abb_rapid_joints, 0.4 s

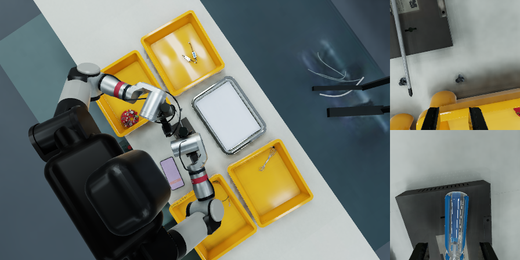R joints -59 -22 59 -94 -37 91 85, 249 -11 59, 0 0 -100, -98 21 0, 45. L joints -31 47 -34 -123 43 95 135, 221 171 95, -5 -7 -100, -98 21 3, 25. Camera 287 -6 1221, 2 3 -100, 83 -56 0
T_ROB_R: MoveAbsJ [-58.6,-21.6,58.8,-94.1,-36.6,91.2,84.8], vmax, fine, tool0;
T_ROB_R: g_MoveTo 45.1;
T_ROB_L: MoveAbsJ [-31.1,47.5,-34.0,-123.4,43.2,94.9,135.1], vmax, fine, tool0;
T_ROB_L: g_MoveTo 24.8;

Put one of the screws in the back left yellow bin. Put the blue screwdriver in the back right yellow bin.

T_ROB_R: MoveAbsJ [-57.9,-20.6,59.7,-90.6,-35.7,88.2,83.8], vmax, fine, tool0;
T_ROB_R: g_MoveTo 44.6;
T_ROB_L: MoveAbsJ [-40.6,45.8,-55.7,-119.5,31.4,95.8,139.1], vmax, fine, tool0;
T_ROB_L: g_MoveTo 23.9;
